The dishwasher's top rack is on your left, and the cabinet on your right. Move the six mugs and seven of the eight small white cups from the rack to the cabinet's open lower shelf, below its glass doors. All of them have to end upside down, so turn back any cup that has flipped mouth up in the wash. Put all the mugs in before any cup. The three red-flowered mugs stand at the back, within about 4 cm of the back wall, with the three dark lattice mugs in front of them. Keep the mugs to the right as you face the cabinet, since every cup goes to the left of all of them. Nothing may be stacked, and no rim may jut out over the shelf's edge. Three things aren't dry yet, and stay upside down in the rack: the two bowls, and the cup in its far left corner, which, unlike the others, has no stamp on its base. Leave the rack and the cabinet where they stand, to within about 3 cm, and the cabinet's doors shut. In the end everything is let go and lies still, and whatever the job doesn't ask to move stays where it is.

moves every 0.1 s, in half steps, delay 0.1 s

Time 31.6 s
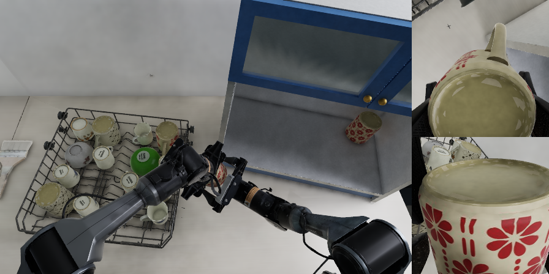C559 R509680328426530560547459579099 L510670324523591535554459573080

R496490501
R496490501504498502465
R498494501503500500465
R498498501502500499478
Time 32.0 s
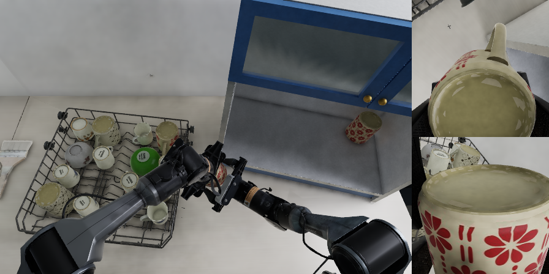C559 R508679329425529560547459578081 L509670324523591534554459573080

R497498500502498499484
R497500500502498499484 L500500500500500500521
R498500501502500499484 L500498500500500500521
R506488505509498509490 L495486494498500501516
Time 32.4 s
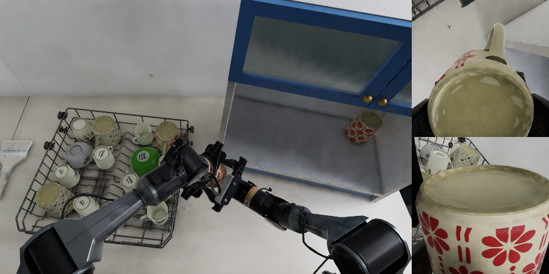C559 R508681328426530560546458578081 L509669324524591535554458573098

R513468511518498519490 L491482487
R535482507511506519490 L478478494500510510500
R554506503499514513490 L467476506502518516500
R571522503490524507490 L461492528505530521500
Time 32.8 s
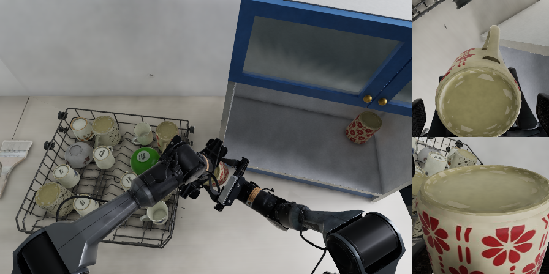C559 R512680329425524562549458576081 L508663323524590536557457570099

R580526504486532505490 L457508546508538524500
R586508517491538509490 L454520555509542526500
R587490529497540512490 L455530557507542527500
R582464542506540515490 L458536558507542527500
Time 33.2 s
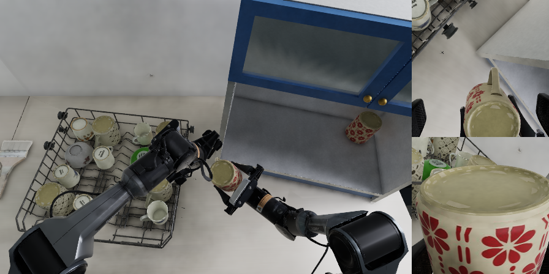C559 R525687330437531571562464570081 L501661332522590539575459552099

R575446549513538518490 L459538556507542527500
R572440552516538518490 L458538558507542527500
R573440553516536518490 L459536559506544525500
R574444555514538517490 L456534559506544525500
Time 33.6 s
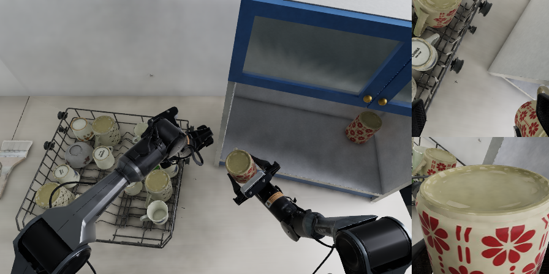C559 R537682339453525585578466553081 L493665342517590539591470528099

R576444558514538517490 L455534557508544524500
R579446559514538517490 L452536557508542524500
R583450556514538517490 L452536557508542524500
R583454554513538518490 L450538558505542524500
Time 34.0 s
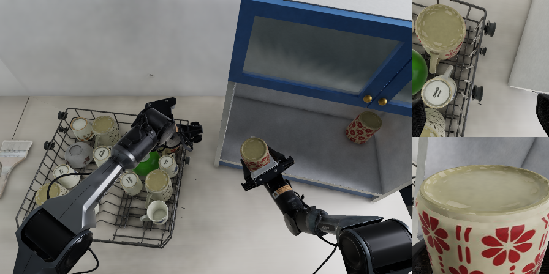C559 R548678346468520592587469537081 L486667350515590540598481507099

R583456554513538518490 L449538556505542524500
R582460552512538516490 L449542556505542524500
R583464551512538516490 L449546556505542524500
R585466550513538515490 L463554551501532519500
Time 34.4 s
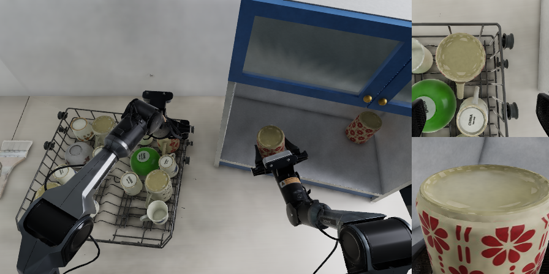C559 R560674354485515598595474518081 L478671359512590541598494483099

R588468547513538515490 L477560546499522513500
R590468546513538515490 L493558535497512507500
R589466545515538514490 L503554528497506502500
R589470542514538512490 L504540516
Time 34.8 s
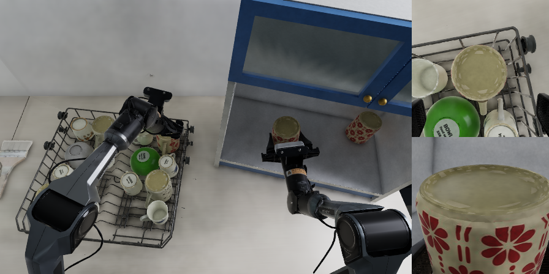C559 R573673362504512599598480498081 L475678365511591541596500474099

R590474539515538511490 L501528509
R593478537515540511490 L501520504
R593478534515540511490 L500518503
R595480530515540511490 L500518503
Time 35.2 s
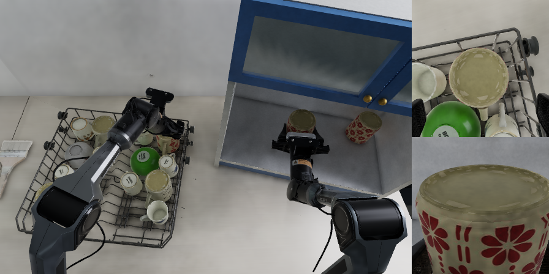C559 R586674368524511596596487477081 L475679365511591541596501473099

R595480525516540508490 L500518503
R597486522516540508490 L500516503
R594490518513540508490 L500510500
R597494514513540508490 L500504500
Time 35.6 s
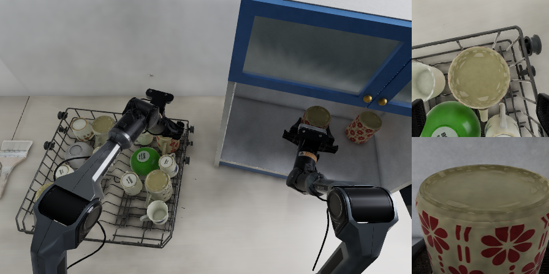C559 R600676372543511590590493457081 L475681366511591539596500473099

R595496513513540508490
R594500514513538508490
R590500516514536505490
R581494530511524502490
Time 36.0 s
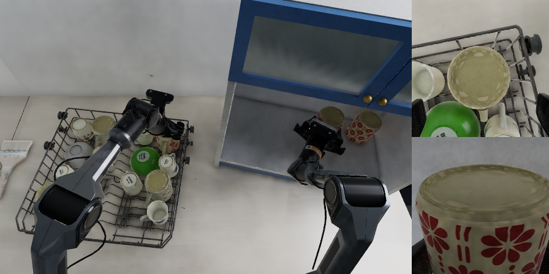C559 R613681375560512579580499440081 L475681366511591539596500473099

R574486545510514497490
R569484554509506496490
R561488557506502495490
R540486542506500495490
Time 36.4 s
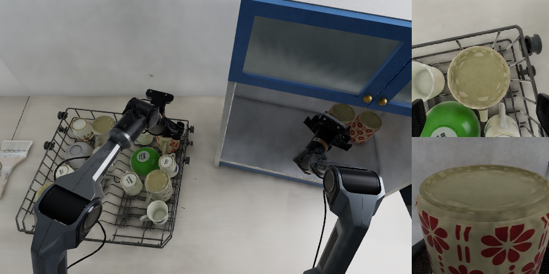C559 R625683382565511575575501434081 L475681366511591539596500473099

R519500523500498497490
R507508510499498498490
R502512506498498501490
R501508504500498500490
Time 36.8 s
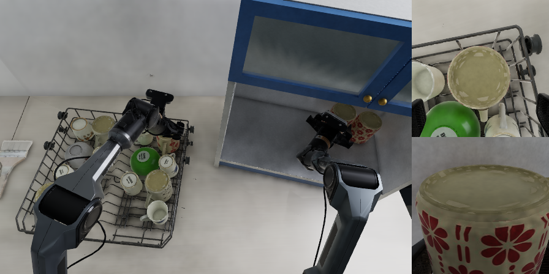C559 R627689384565514575575500434081 L475681366511591539596500473099

R501500504502498499490
R502492506503498500490
R502490506
R502492506504498499490
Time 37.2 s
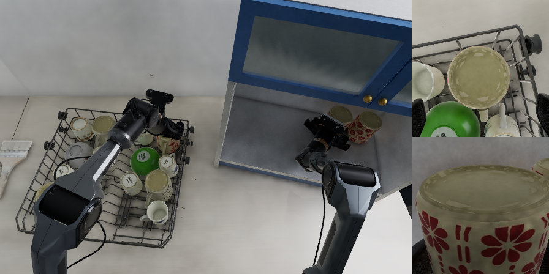C559 R626693384564518574576499435081 L475681366511591539596500473099

R502492506504498499490
R501494504
R502494503502498499490
R502494503
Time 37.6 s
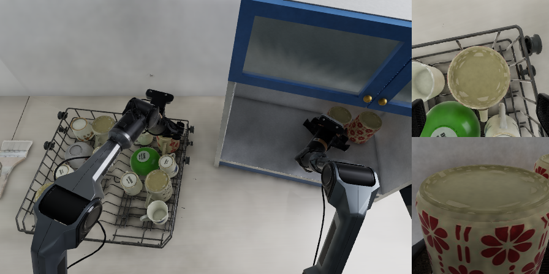C559 R626693385564518575576500435081 L475681366511591539596500473099

R502494503
R502492503
R502494503
R502494503
R502494503
R501494502
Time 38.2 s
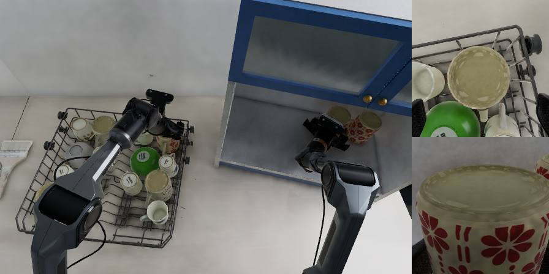C559 R626693385563517575577499436081 L475681366511591539596500473099

R501494502
R503494500
R503496500
R502496499
R502496499
R502496499
R502496499
R502496499
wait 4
R500498500503500500515 L503520510500506500496
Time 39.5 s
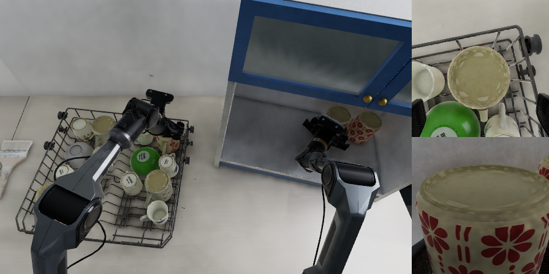C559 R626693385563518576577499436081 L475681366511591539596500473099

R500496500503500500515 L505542521500514500500
R500498500500500500511 L507560527500516500500
R499510498 L508568529500514500500
R487516485494500502500 L510564527502508499500
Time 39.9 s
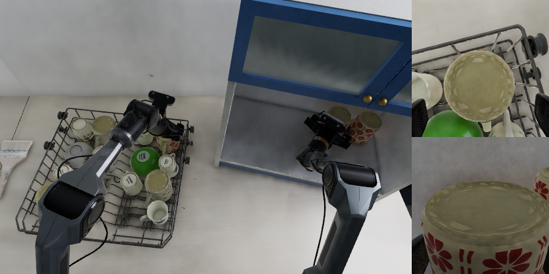C559 R626690386563514576577500436094 L476689369514591538594500466096

R476512470495500504500 L511556526
R461506452495500504500 L510538520
R449500443 L507524513
R440492444497496502500 L503510508
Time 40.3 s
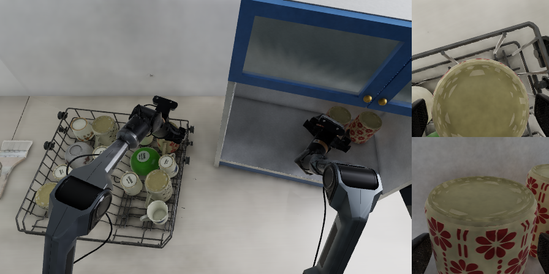C559 R622689380563516576577500436094 L477697372515591538594500465096

R438484448500492503500 L504502505
R437472464503482500506 L502500503
R435464478506474501506
R431460490506466501500 L501502502
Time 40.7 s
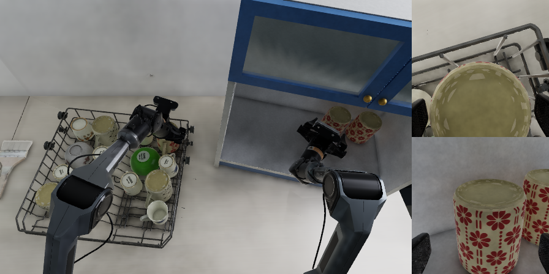C559 R613683374558514581581502442099 L477697372515591539594500465096

R425460495504462499500 L501504502
R422466494503462500500 L501504502500500500468
R420474491500460500500 L501502502500500500468
R416480486497460500500 L501500502500500500481
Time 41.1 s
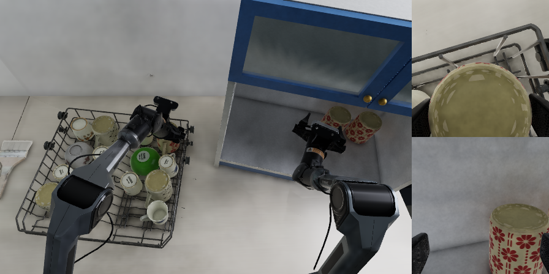C559 R603673373541508591591504459099 L477698373515591539594499465079

R416482482497460500500 L500502500500500500486
R418486478496460498500 L502472503503500498486
R418488475494460499500 L503442508506500498486
R440500482494472499500 L503442508506500498490
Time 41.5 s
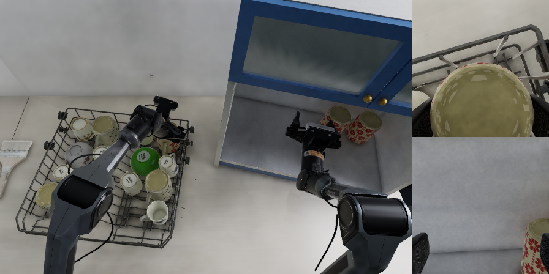C559 R589666370518504598598503482099 L477697373515591538594499465079

R448506479492476499500 L504418509509500496490
R449508473492476499500 L505400511514500495490
R449510473492476499500 L504394509514500495490
R442508468492472499500 L502384506514500495490
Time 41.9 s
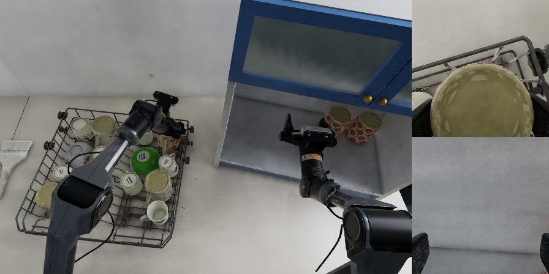C559 R582663368507504600600502493099 L478690374516590540594499465079

R436508462490470497500 L501380502509500496490
R430510454489468495500 L513392483508510497490
R428512448488466494500 L523404466506522498490
R430518444487466492500 L538426450506536501490
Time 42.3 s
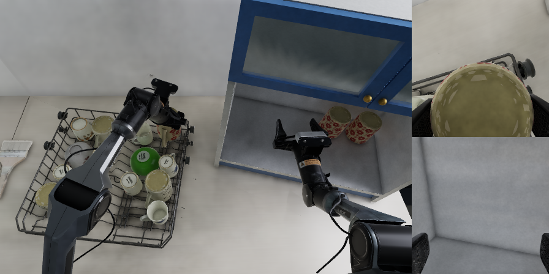C559 R572661361490505599599499510099 L479677373518589541592499461079

R432520443487468492500 L550440442506544501490
R437524440486468491500 L558448434507548500490
R438528438486470491500 L562454428507550500490
R440532434486470491500 L560458430509550499490
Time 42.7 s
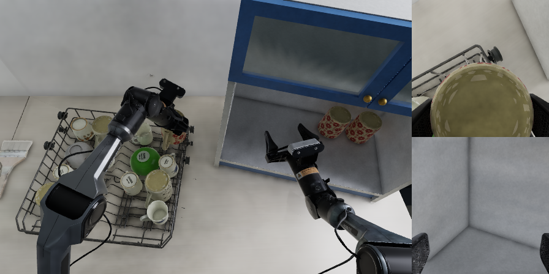C559 R560660352471508595595494529099 L486672364526590535580500440079

R445534434485472489500 L558458434510550497490
R447536433486472488500 L555458436512550496490
R450540430485472486500 L555456436514548495490
R451542429485472486500 L555458436515548494490
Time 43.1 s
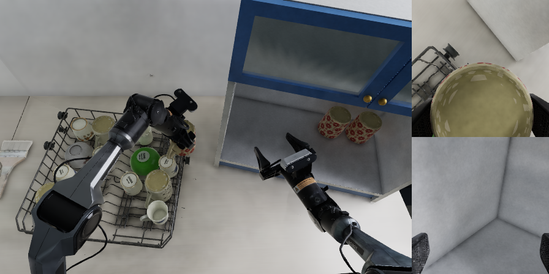C559 R551662342456514589589489545099 L494670353535590527561501420079

R454542429485474486500 L554458434515548494490
R457544430485474486500 L554464434514548492490
R457544430486474483500 L551470434514548492490
R456544428486472483500 L554476434514548492490
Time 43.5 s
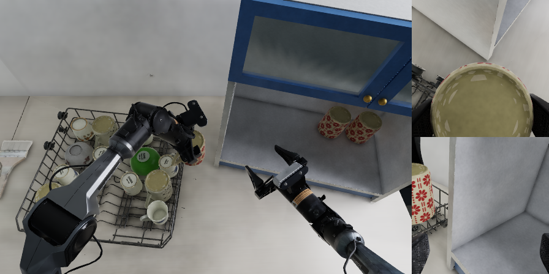C559 R544665331444520580579485559099 L501669342542588520537503407079

R454542429488472484500 L555478436513548491490
R468534449489480488500 L542476455511534492490
R470532455492482489500 L538474460510530490490
R472528458493482490500 L538474463510526490490
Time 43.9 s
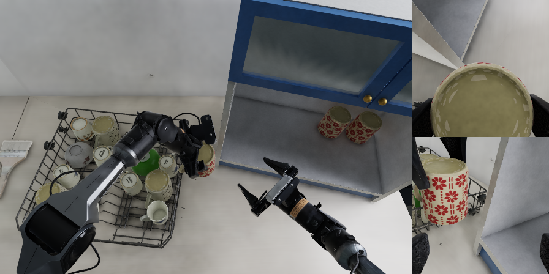C559 R538668322435526571569480570099 L507670334548587512516505401079

R470530458493482490500 L538474463512526489490
R478526466493486493500 L531474471510520490490
R480522480492490496500 L527474473509518491490
R482518488493492497500 L524474475509516491490
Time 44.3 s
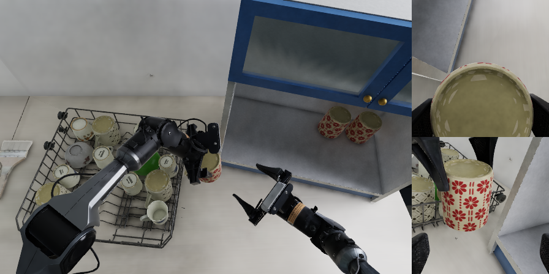C559 R533670317430529565561478576099 L511670330551586509504508400079

R481516491493494497500 L524474475509514491490
R482516496493494497500 L522476476507512493490
R484516499495496496500 L524474478506512491490
R487516502495498496500 L522474479506512491490
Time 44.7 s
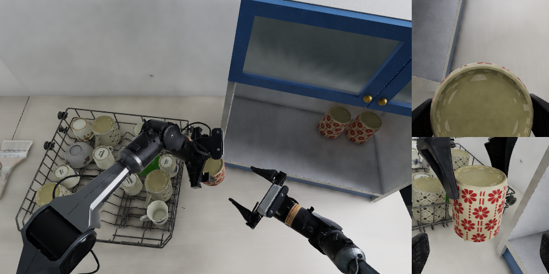C559 R530670315427530561557478579099 L513670327553585507497510401079

R488516504496498498500 L522474479506512491490
R492516506 L518476480507510493490
R497514507 L514476485505506494490
R499512506 L510476490505502494490
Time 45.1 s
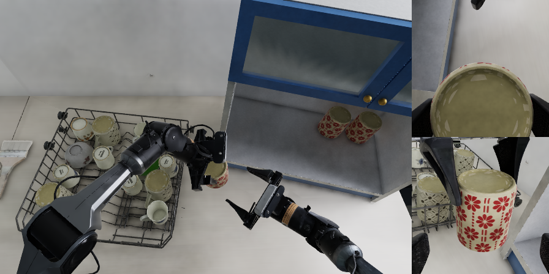C559 R528670315426530560556478580099 L515671325554584505491511401079

R501512504 L510474493503500493490
R501512504 L508474494503500493490
R501512504 L507472493503500493490
R502510503 L507476493504500495490
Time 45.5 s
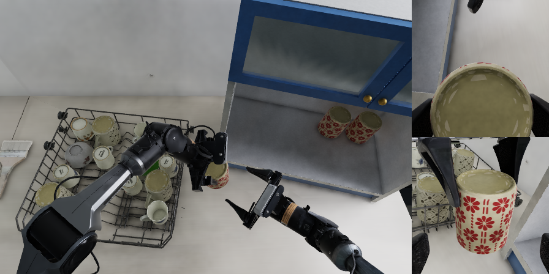C559 R528671315426530560556478580099 L516669325555583505492511401079

R501508502 L505484496
R501506502 L503494498
hold
hold
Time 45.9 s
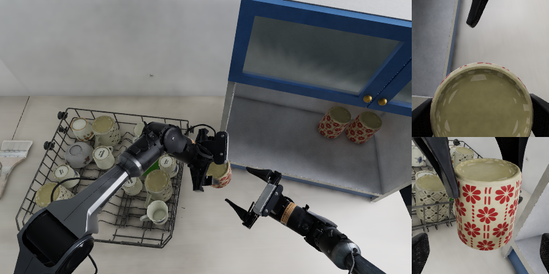C559 R528672316426531560556479580099 L516667324556582506492513401079

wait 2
R480506517501498502500
R461514535502496503500
R447520550504498505500
R444518555506500505500
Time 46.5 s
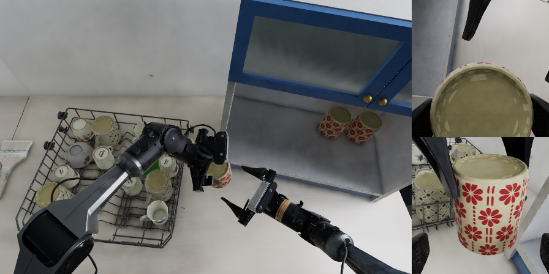C559 R524676320426532559555480581099 L516667324556582506492513401079

R443512551506500505500
R447506546506500505500
R462500532505500504500
R474496521
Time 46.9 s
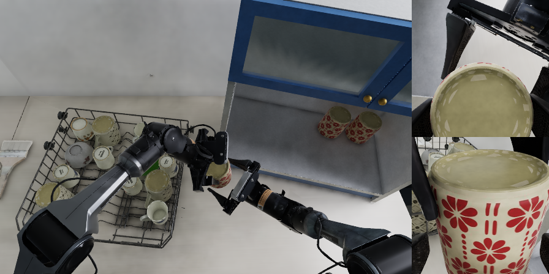C559 R515679327426531559555479581099 L516667324556582506492513401079

R485492511
R492490506
R494490502
R496490501
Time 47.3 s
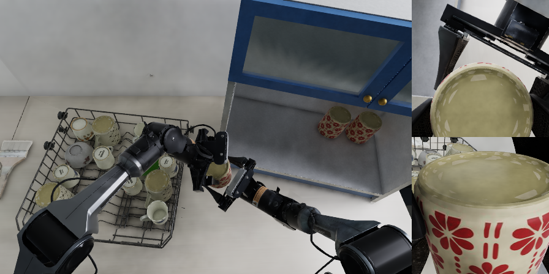C559 R514680329426531559556479580099 L516667324556582506492513401079

R496492501
R496492501
R496492501502500503465
R497492502502500503465
R498494501501500502478
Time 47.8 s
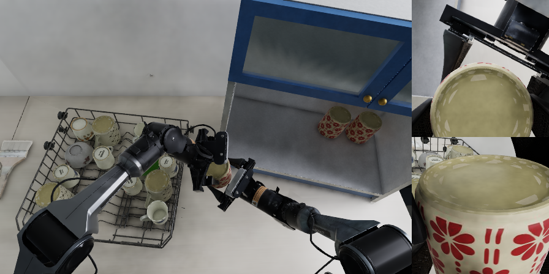C559 R514679329426530560556479580081 L516667324556582506491513401079

R498496501501500502484
R498496501501500502484 L498498501500500500522
R498496501501500502484 L498498501500500500522
R500484503509498509490 L487488499498500501515
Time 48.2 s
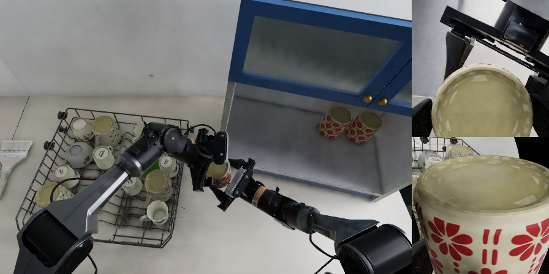C559 R513680329426531559555479581081 L517666324557582507492515401099

R502468503517496517490 L475484496
R522476514517506517490 L455478496494496505500
R545490522511516515490 L437476501490488507500
R564500530504526509490 L421486510485476511500
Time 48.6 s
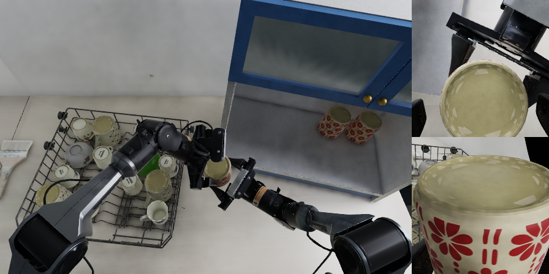C559 R515678330425523562558478579081 L513660325558581509494515401099

R572502535500532507490 L412500514482468513500
R575500535499534506490 L404514517478460514500
R576500534499534506490 L401524517476456515500
R576500534499534506490 L400530515476454515500
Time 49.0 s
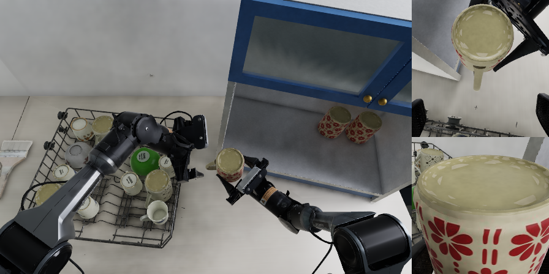C559 R526681336436523573571480568081 L500657329554583515514509401099

R575502532499534506490 L399532514476454515500
R573496536501534504490 L399532511476452515500
R572492539504534505490 L400532508477452512500
R565482546506532505490 L402534504477450512500
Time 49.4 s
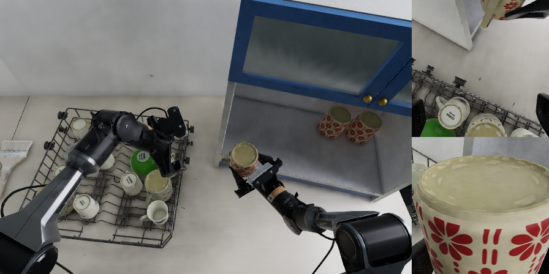C559 R538682341450524583582482554081 L486658332546587521540501408099

R559474551509530506490 L402534501478450511500
R555466559512526506490 L404532500478450511500
R553464563515526507490 L403532498480450510500
R556468564512526506490 L402530497481450508500
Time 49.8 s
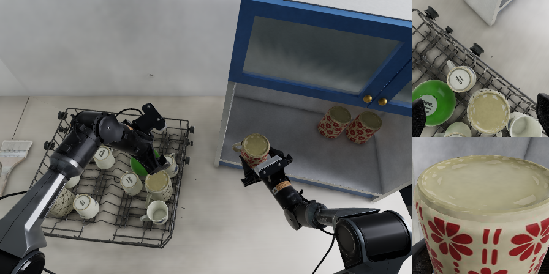C559 R546680350463521591590483541081 L472660333537590525563495423099

R556470561512526506490 L402530494481450508500
R560470560512528506490 L405530492481450508500
R563474556509528506490 L406530489484450509500
R566476554509530506490 L405530485484448509500
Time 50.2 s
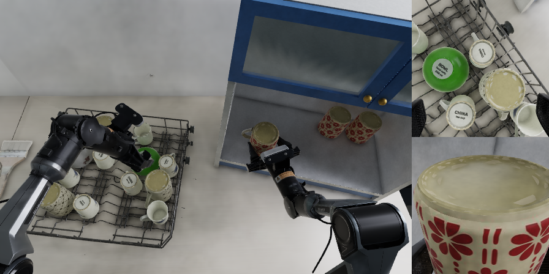C559 R554678359476517596595485527081 L459662333528592527582492443099

R567478553509530506490 L404530483484448509500
R569480549507530507490 L406528482486448508500
R571482547507530507490 L409528479487448507500
R573484543506530508490 L411528475487448507500
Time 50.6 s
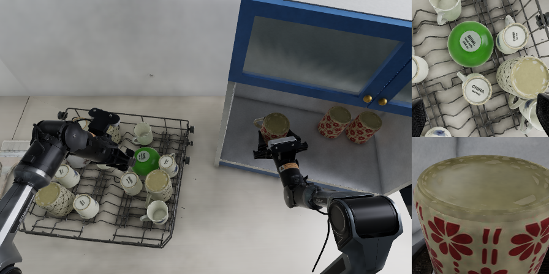C559 R564677367491515599599488511081 L445664331518594529595491469099

R576486541506530508490 L411528473487448507500
R578488537506530508490 L412526470487448507500
R579488534506530508490 L412526467489448505500
R578490530506532508490 L414526466489448505500
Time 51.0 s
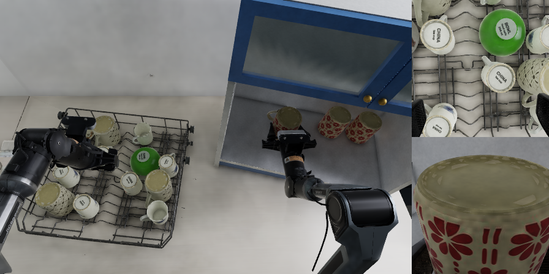C559 R575679373506514599600492495081 L433666327509595530600491497099

R578490530506532508490 L414526463489448505500
R579492527506532508490 L416528459489448505500
R580494526504530509490 L420528457490448507500
R575494532505528506490 L420528454492448506500
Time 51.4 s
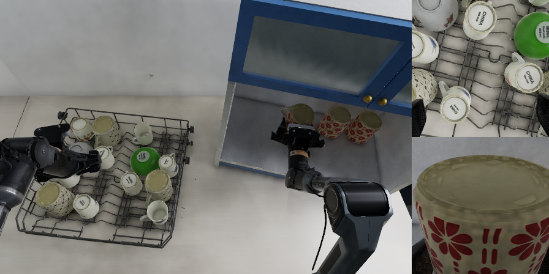C559 R587681377523515596597497477081 L421668322500596529596492525099

R570494539505524506490 L422526453492448506500
R553490550505516504490 L423528452492448506500
R542488558506508501490 L425530451492448506500
R534490564506502498490 L425536451493448507500
